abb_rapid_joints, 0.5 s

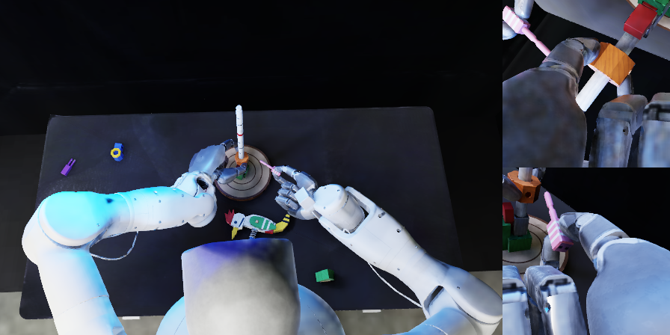R joints 44 -49 28 101 45 -39 -11, 485 -71 133, 68 73 4, 26 -29 92, 10, tips -42 -85 197, -41 -103 197, -26 -75 100, -5 -78 94, 13 -85 83. L joints 100 -28 -44 92 -37 -48 -15, 524 23 116, 27 -65 -71, 92 40 -2, 31, tips -43 77 196, -45 118 198, -25 76 99, -4 79 94, 15 84 84. Camera 67 -8 1231, 36 0 -93, -1 -100 -1
T_ROB_R: MoveAbsJ [43.8,-49.0,28.5,101.2,45.3,-39.4,-11.4], vmax, fine, tool0;
T_ROB_R: g_MoveTo 10.1;
T_ROB_R: Set_thumb [-42.0,-85.1,196.7];
T_ROB_R: Set_index [-41.4,-102.8,197.1];
T_ROB_R: Set_middle [-25.7,-75.5,100.0];
T_ROB_R: Set_ring [-4.7,-78.0,93.8];
T_ROB_R: Set_little [13.4,-84.8,83.4];
T_ROB_L: MoveAbsJ [99.7,-27.8,-44.4,92.0,-36.6,-48.0,-14.7], vmax, fine, tool0;
T_ROB_L: g_MoveTo 30.7;
T_ROB_L: Set_thumb [-43.5,77.0,196.0];
T_ROB_L: Set_index [-44.7,118.2,197.9];
T_ROB_L: Set_middle [-24.5,76.5,99.5];
T_ROB_L: Set_ring [-4.3,78.6,94.1];
T_ROB_L: Set_little [14.8,84.2,84.0];

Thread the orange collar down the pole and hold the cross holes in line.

T_ROB_R: MoveAbsJ [49.9,-48.0,20.4,100.6,36.4,-41.3,-8.4], vmax, fine, tool0;
T_ROB_R: g_MoveTo 0.0;
T_ROB_R: Set_thumb [-42.1,-84.9,196.9];
T_ROB_R: Set_index [-41.4,-102.6,197.0];
T_ROB_R: Set_middle [-25.7,-75.4,100.1];
T_ROB_R: Set_little [13.4,-84.9,83.4];
T_ROB_L: g_MoveTo 0.0;
T_ROB_L: Set_thumb [-43.5,76.9,196.0];
T_ROB_L: Set_index [-44.7,118.0,197.8];
